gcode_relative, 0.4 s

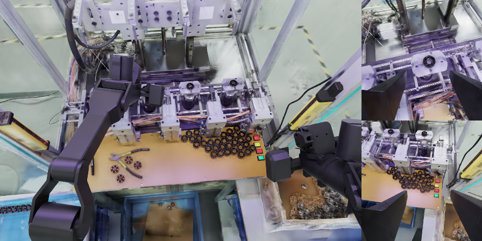R 319 -261 308, 64 9 -76, 14 -99 0, 59. L 585 112 211, 64 -16 -75, -24 -97 0, 60. Camera 149 22 832, 45 -5 -89, -9 -100 1

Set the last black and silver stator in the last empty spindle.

T1 G91 G1 X0.0 Y0.0 Z0.0 A0.0 B0.0 C0.0 S60.2
T2 G91 G1 X-60.5 Y46.2 Z28.2 A0.5 B1.3 C2.0 S60.1
